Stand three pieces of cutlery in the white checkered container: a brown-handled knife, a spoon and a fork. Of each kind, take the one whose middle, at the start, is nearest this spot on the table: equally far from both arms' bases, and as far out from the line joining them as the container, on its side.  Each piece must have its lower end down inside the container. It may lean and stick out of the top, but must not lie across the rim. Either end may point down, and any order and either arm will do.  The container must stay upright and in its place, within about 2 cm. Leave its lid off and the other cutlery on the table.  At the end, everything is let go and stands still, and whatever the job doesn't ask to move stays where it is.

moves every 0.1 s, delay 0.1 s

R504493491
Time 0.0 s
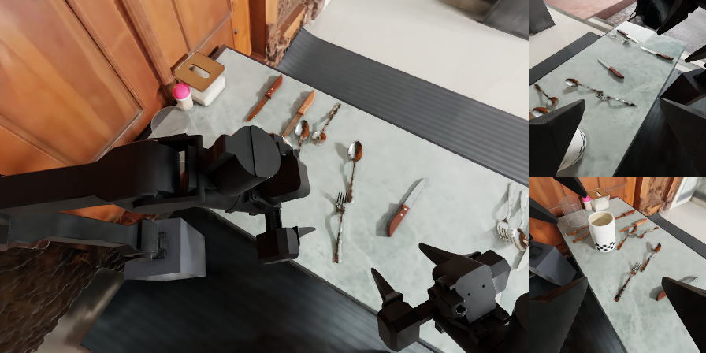C568 R551611261468564569591502541087 L517609283577563506509499400087

R508487482
R514476468
R518469459
R519469459
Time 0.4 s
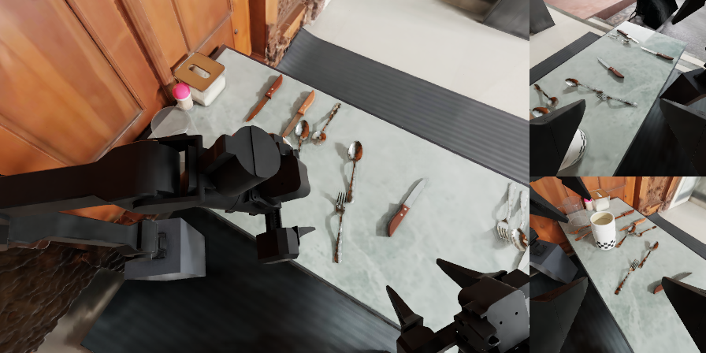C568 R555605252468565569591502541087 L517609283577563506509499400086

R517473464
R509485480
R503494493
hold
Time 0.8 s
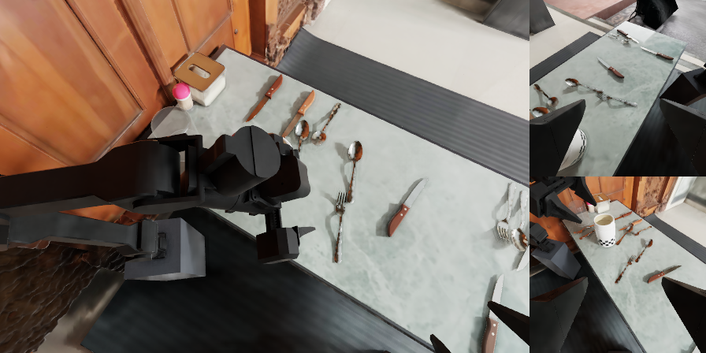C568 R560596241468564570591502540087 L517609283577563506509499400086

hold
L501501500
L504503500498498502500
L508506500495495504500
L511509499492492506500
L514513499491489507500
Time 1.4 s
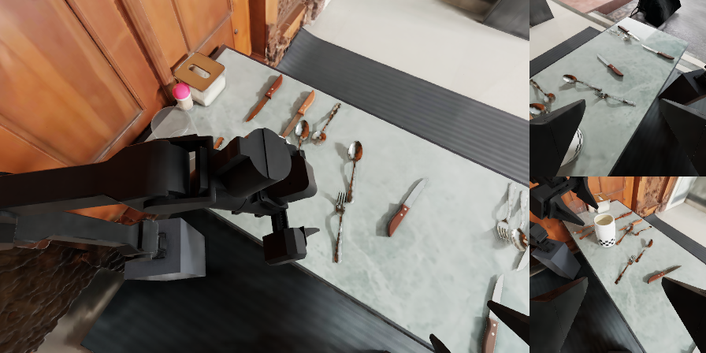C568 R560596241468564570591501541087 L520611283574567506515493401086

L518516498490487509500
L520519497489485510500
L521522496489483510500
L522526495490482511500
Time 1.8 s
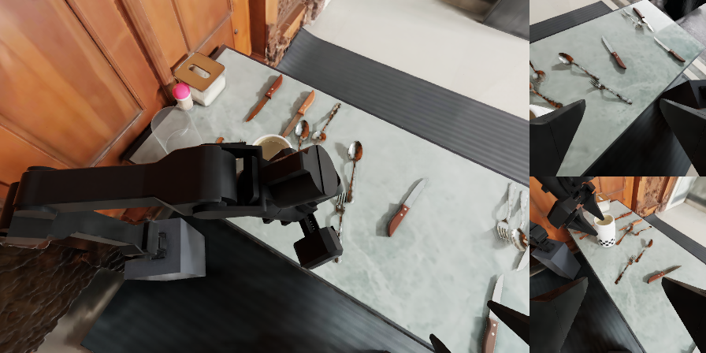C568 R560596241468564570591501541087 L526618281563577509533484407086

L523529495491480512500
L523532494491478512500
L521535493493477511500
L520537491495477510500
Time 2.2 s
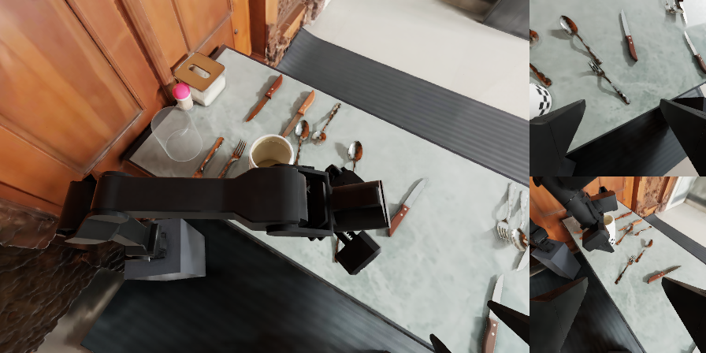C568 R560596241468564570591501541087 L535631279546588515561481423086

L518538490497477510500
L516538491499477509500
L513538491500478508500
L511537491502479507500
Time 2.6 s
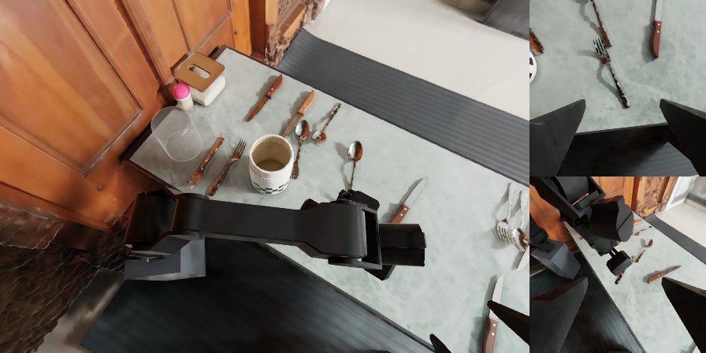C568 R560596241468564570591501541087 L541647275527593524584489447086

L509536491503481506500
L507533492504483504500
L505530493504485503500
L503525494504487502500
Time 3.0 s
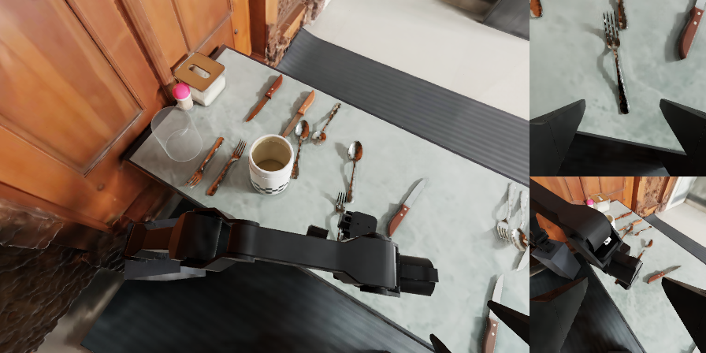C568 R560596241468564570591501541087 L544661271512594533595499470086

L502519495503490502500
L502514496502493501500
L501508498502496500500
L500503500
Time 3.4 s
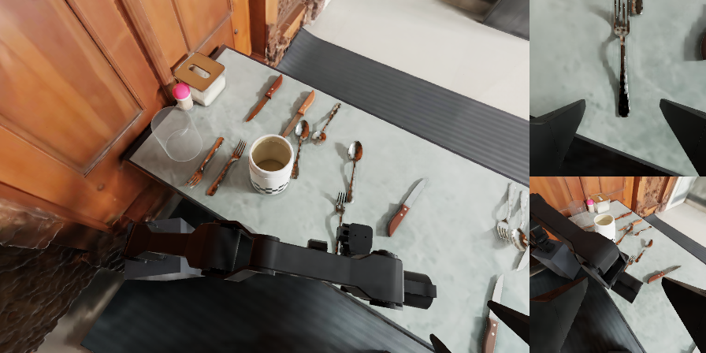C568 R560596241468564570591501541087 L544670269504592538598503483086

hold
hold
hold
hold
L501502500500500500460
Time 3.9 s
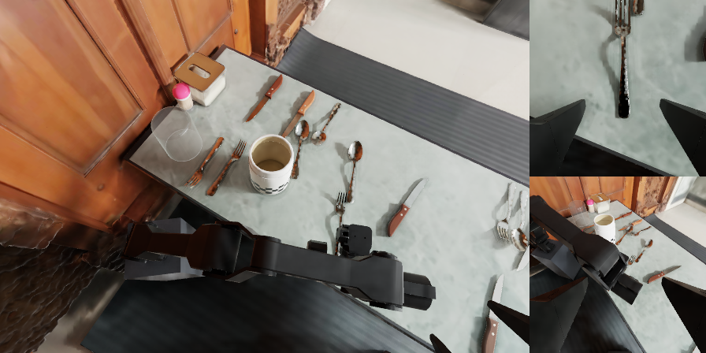C568 R560596241468564570591501541087 L544670269504592539599503483086

L502503500500499500460
L502504501500499500460
L502505500500500500478
L501504501
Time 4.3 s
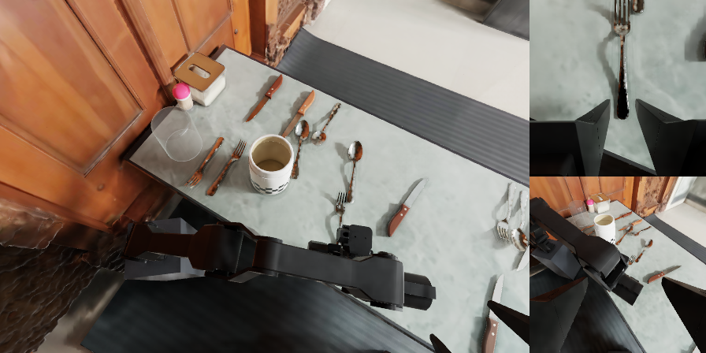C568 R560596241468564570591501541087 L545671269504592539599502484030

L501504500
L500505501
L500505500500499500500
L500505500
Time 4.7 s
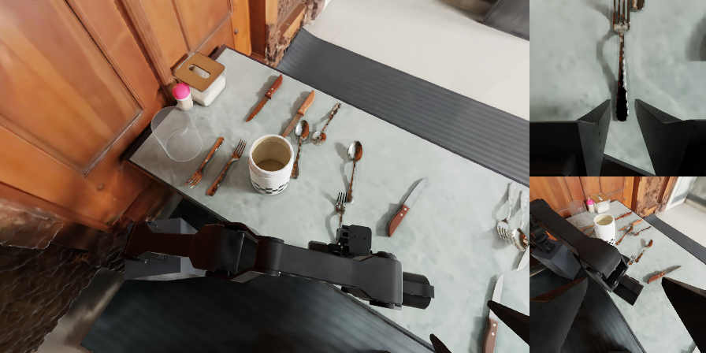C568 R560596241468564570591501541087 L545672270504592539599502484027

L500503500
L500504500
L500505500
L500505500
